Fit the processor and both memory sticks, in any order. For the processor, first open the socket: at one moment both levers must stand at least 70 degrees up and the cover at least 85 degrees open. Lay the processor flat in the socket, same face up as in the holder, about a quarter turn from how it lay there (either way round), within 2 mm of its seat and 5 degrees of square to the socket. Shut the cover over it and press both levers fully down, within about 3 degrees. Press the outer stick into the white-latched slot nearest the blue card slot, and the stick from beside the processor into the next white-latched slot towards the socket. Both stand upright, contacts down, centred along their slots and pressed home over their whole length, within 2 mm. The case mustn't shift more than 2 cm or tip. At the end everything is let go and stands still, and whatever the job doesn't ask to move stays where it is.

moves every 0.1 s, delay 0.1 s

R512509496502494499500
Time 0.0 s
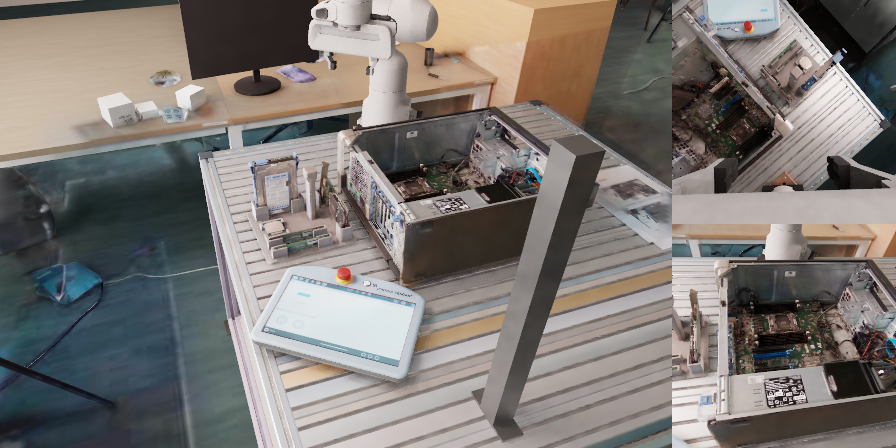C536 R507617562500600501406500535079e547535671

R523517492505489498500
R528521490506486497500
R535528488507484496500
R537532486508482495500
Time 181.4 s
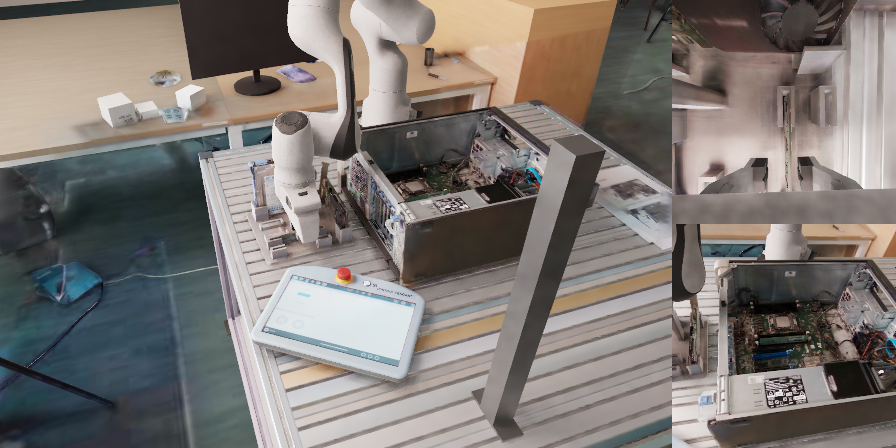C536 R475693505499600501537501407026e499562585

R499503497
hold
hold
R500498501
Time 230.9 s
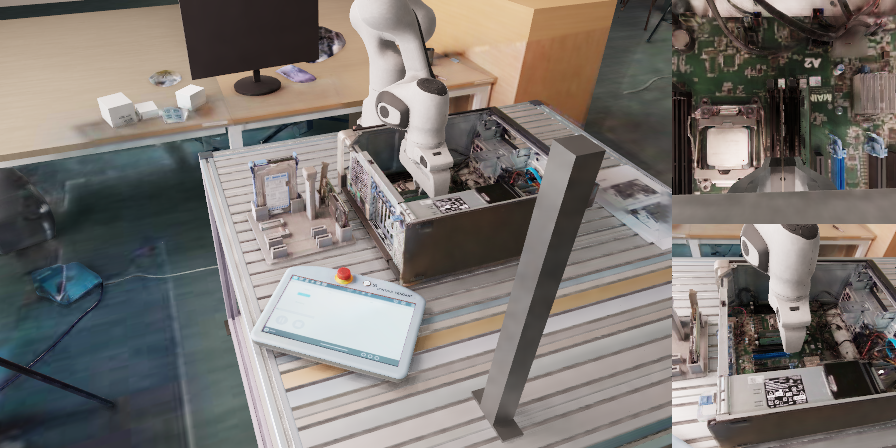C536 R551689541500600501533501406001e517546593

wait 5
R501500501
R501500501
R502500502
R503500502
R503501502
R503501502
R502502502
R502503501
R501504501
R501505501
R501505501
R501505501
R501505501
R501505501
R501505501
R501505501
R501505501
R501505501
R501505501
R501505501
R501505501
R501505501
R501505501
R501504501
R500502501
R500501501
R500500501
hold
hold
R500500501499501500514
R500500501499501500507
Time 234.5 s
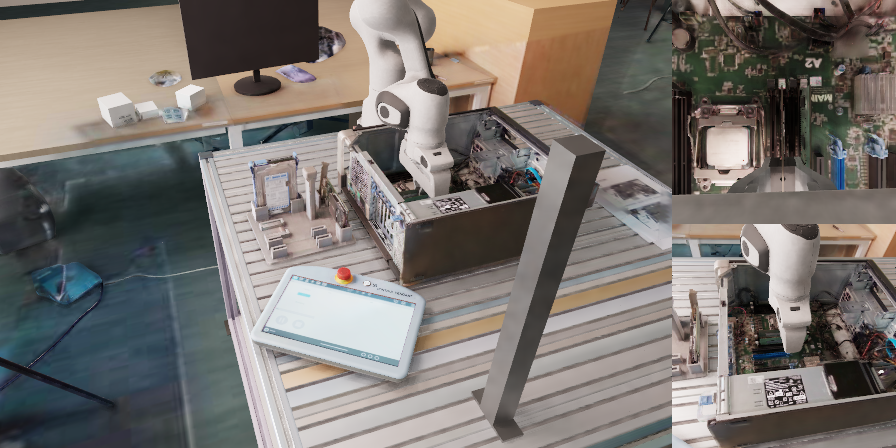C536 R551689541500600501534501406001e517546593

R500500501499501500506
hold
R501497499
R502497498
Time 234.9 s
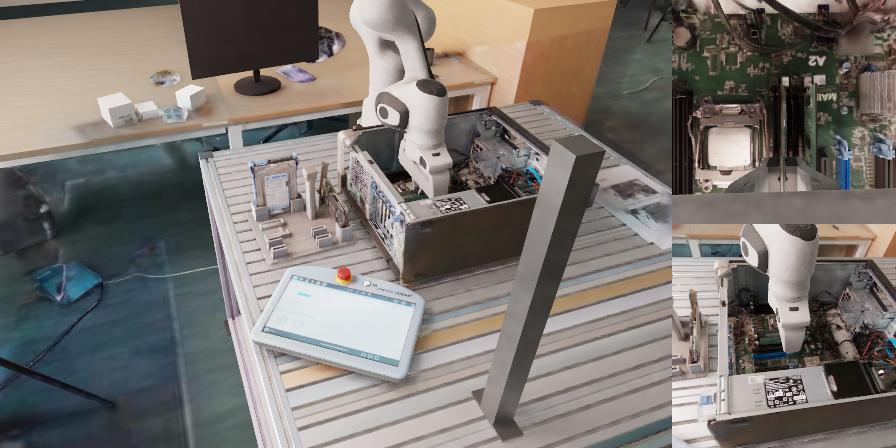C536 R551690541500600502533502406004e517546592

R501497498
R501497499
R499497499
R499497499
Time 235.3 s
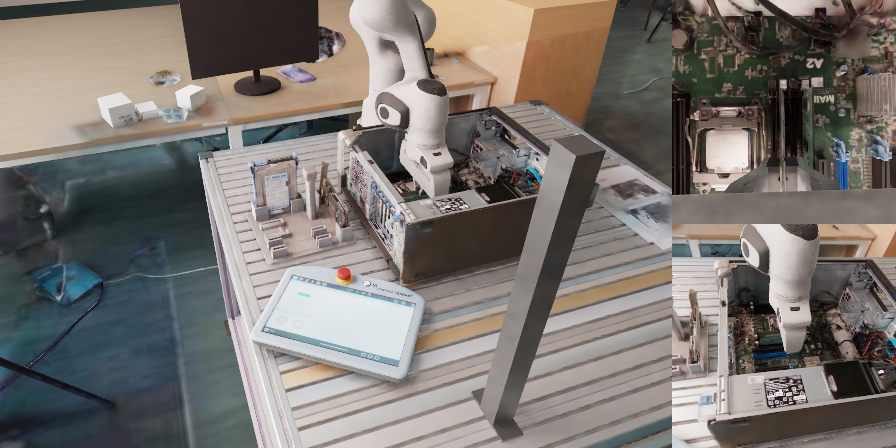C536 R551690541500600501533501406004e517546592

R498497500
R498498500
R499498500
hold
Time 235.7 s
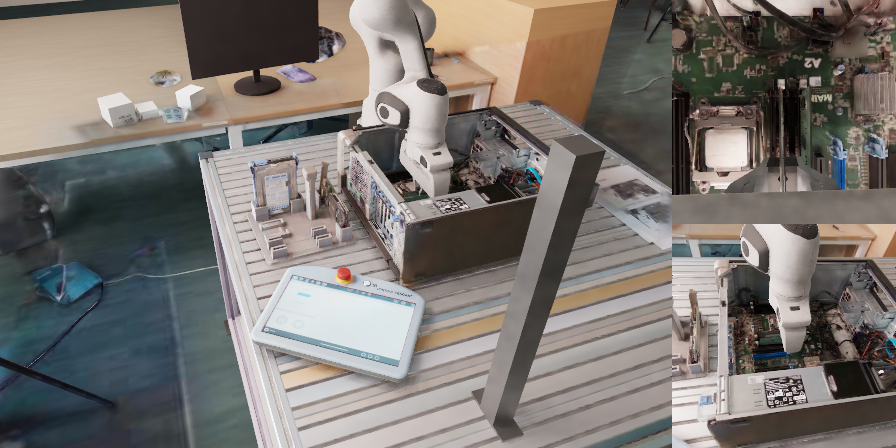C536 R551689541500600500533500406004e517546592

hold
R500500502
R500500502
R500500502
R500500502
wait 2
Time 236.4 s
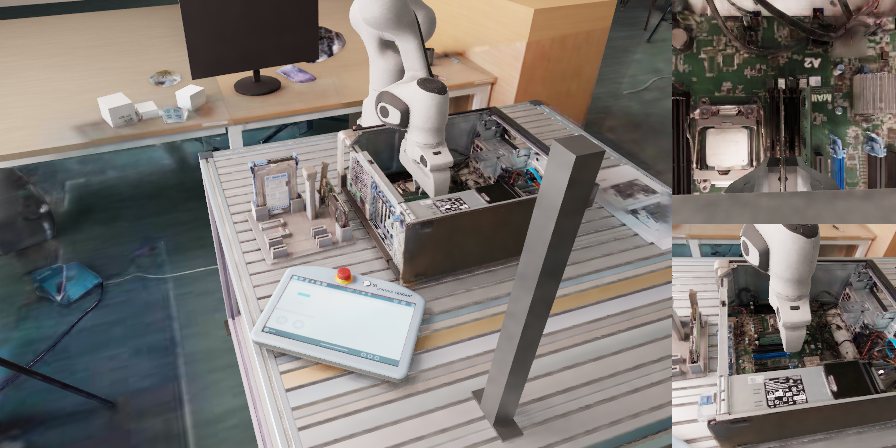C536 R551689541500600500533500406004e517545593

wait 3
R500499500
R500498500
R500497500
R500496500
R501495500
R501495500
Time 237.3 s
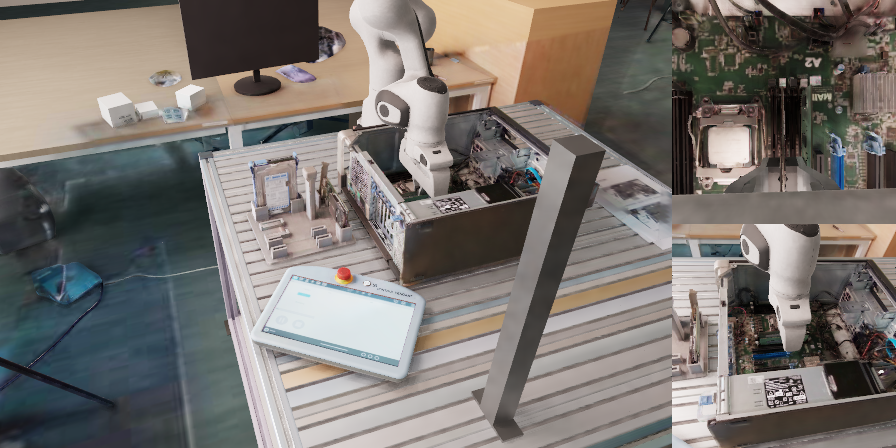C536 R551689541499600500533500406004e518545593

R502494501
R501494501
R500494501
R499494501
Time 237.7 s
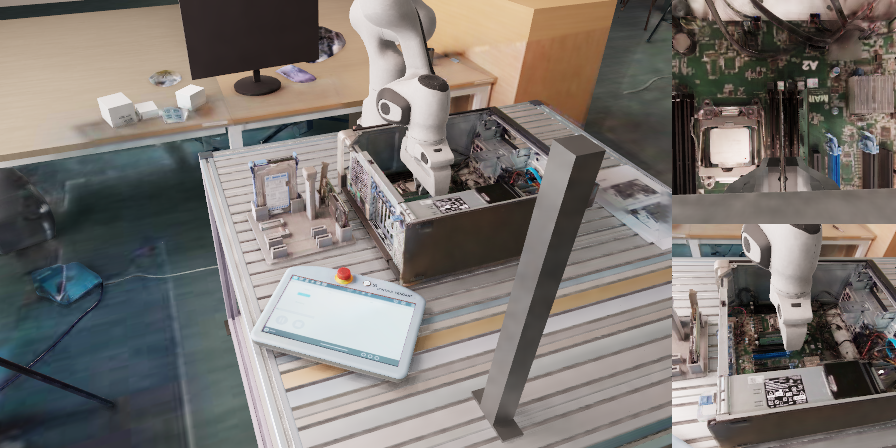C536 R551687541499600499532499405004e519544594

R499493501
R499493501
R498493501
R498493502502498500500
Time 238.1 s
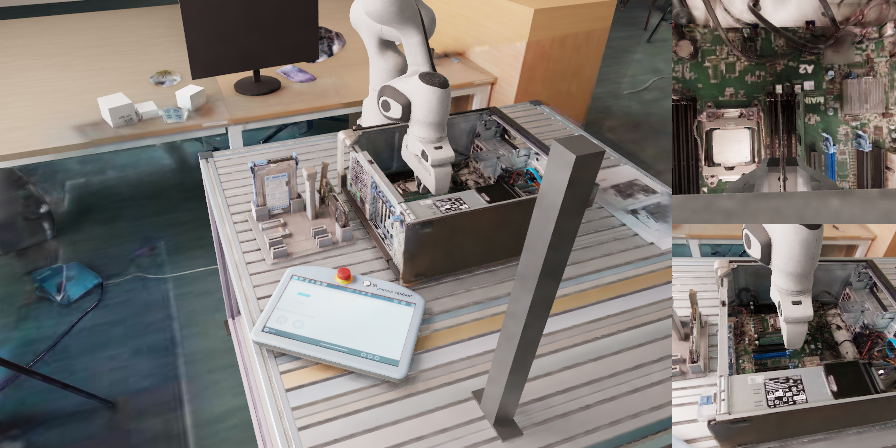C536 R552686540500600499531499405004e519543596

R497492502502498500500
R497491502502497500500
R497493502502497500500
R497495502502497500500
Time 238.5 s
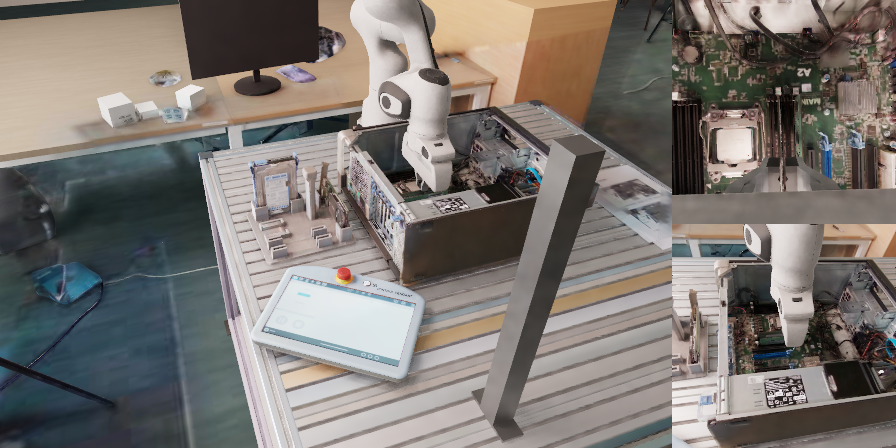C536 R552684540500600498531498405004e519542597

R497498502502498500500
R497499502502498500500
R498500502502498500500
R498499501502498500500
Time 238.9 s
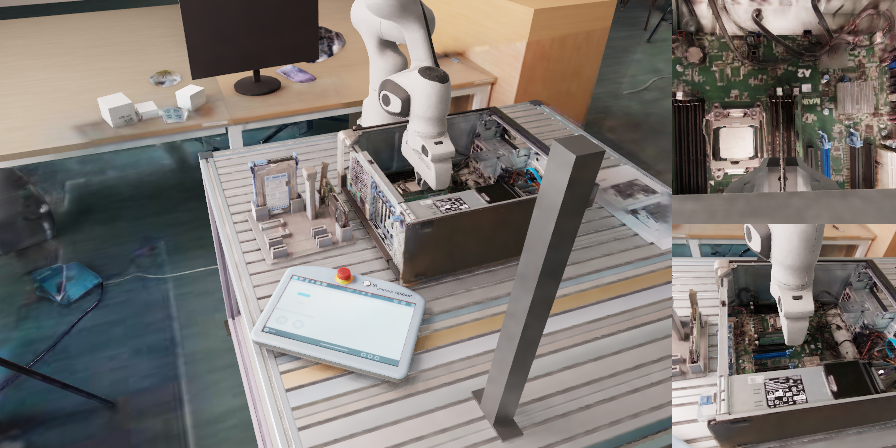C536 R552683541500600498531499405004e519541599

R498499501
hold
hold
hold
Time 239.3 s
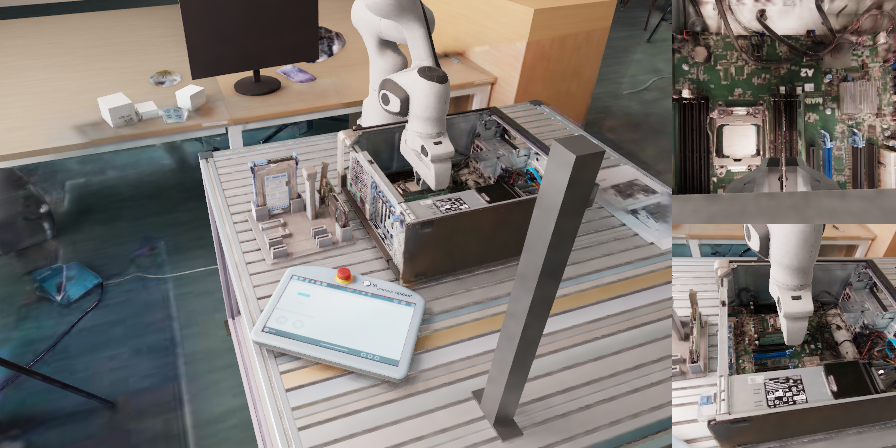C536 R551683541500600500533500405004e519541599

hold
hold
R500485500500500500505
R500470500500500500505
R493458503500500501532
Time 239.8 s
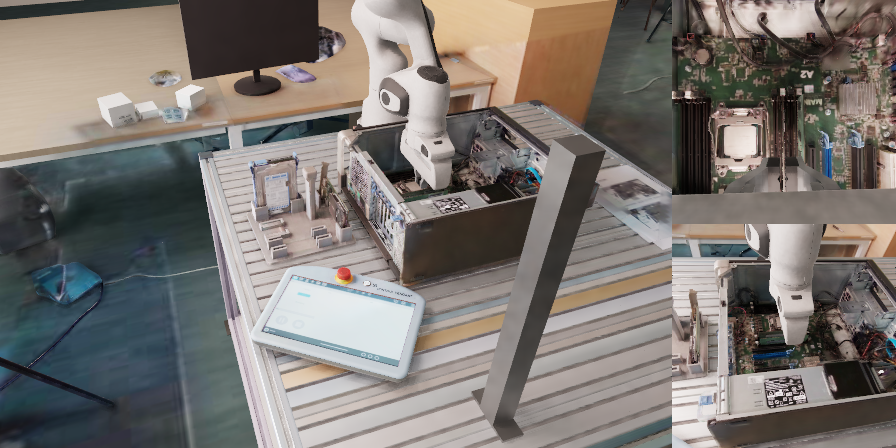C536 R552681541501600501533500405005e520540601

R485452507499499503530
R477453513498499504540
R470455517498499506540e625481575
R474468515498499507533e610490559
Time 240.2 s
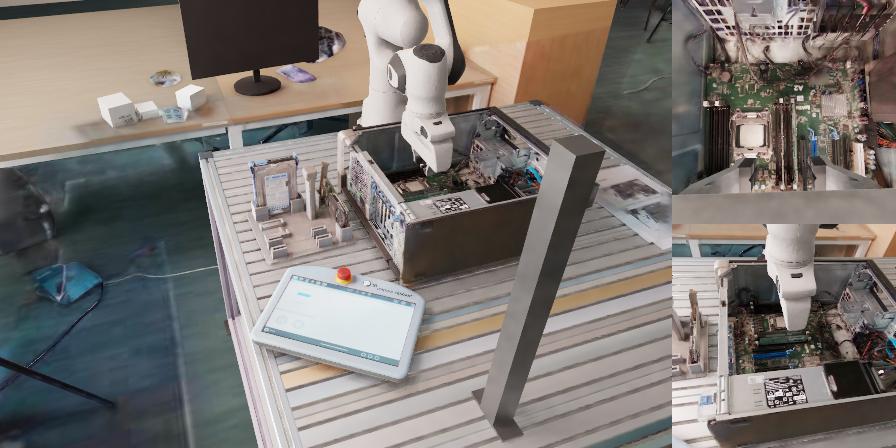C536 R551669541505600502532500405055e529533614

R480475510497498507511e588496546
R488479503496498506500e562500534
R494485499496498506500
R498491498497498504500
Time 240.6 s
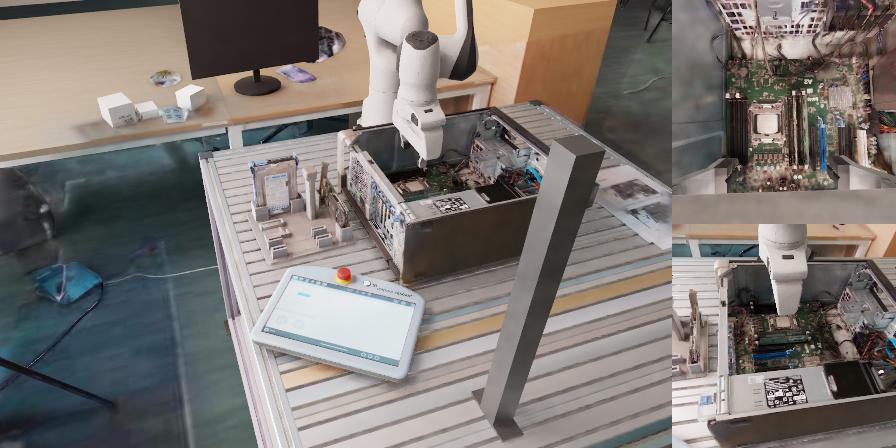C536 R545664545502600502532502405078e549530625

R500495497
R502497497
R503497496
R503497496
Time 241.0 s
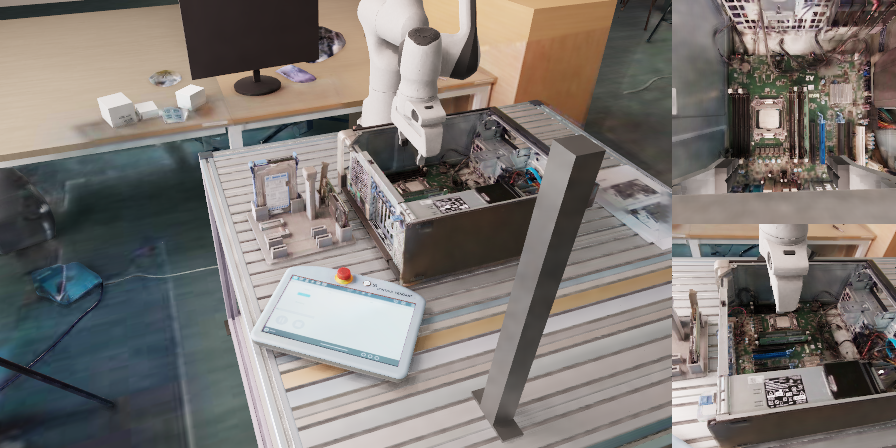C536 R544662545499600501533501406078e554531627

R503497496
R501497496
R500498497
R499499497
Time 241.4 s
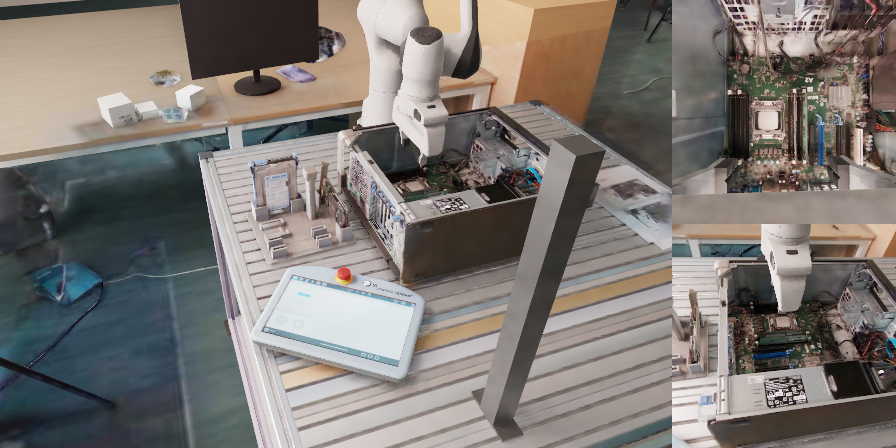C536 R545662545499600501534501406078e554531627

hold
hold
hold
hold
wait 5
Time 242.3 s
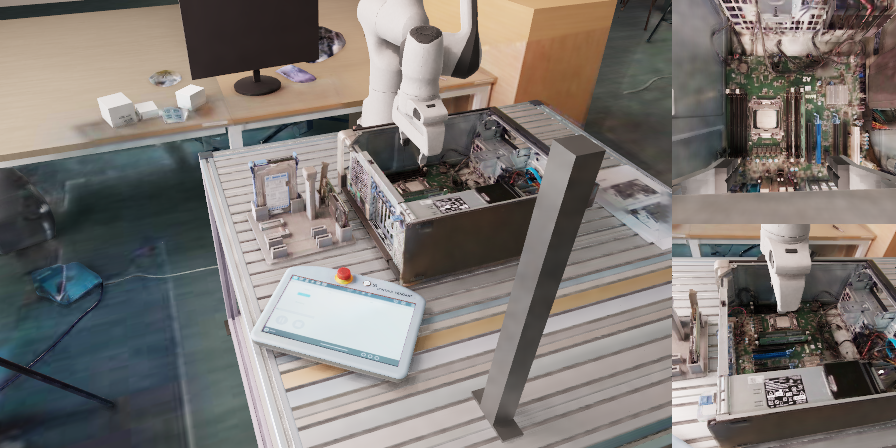C536 R545662544499600500533500406078e554531628

hold
hold
hold
hold
hold
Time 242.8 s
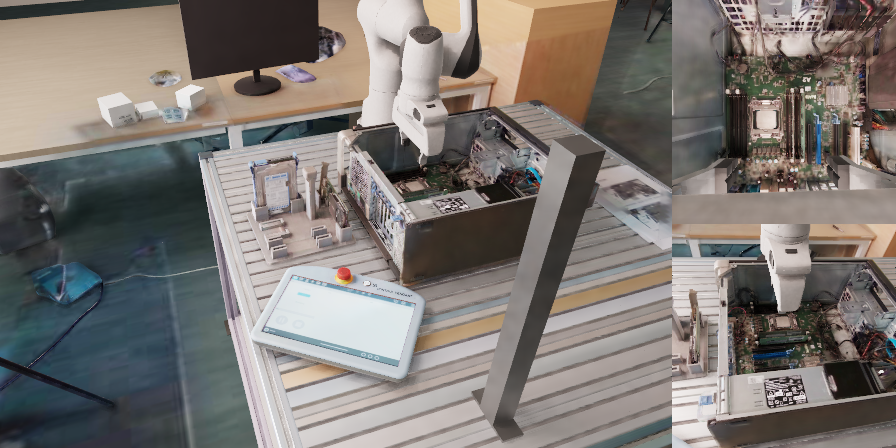C536 R545662544499600500533500406078e553531627

done
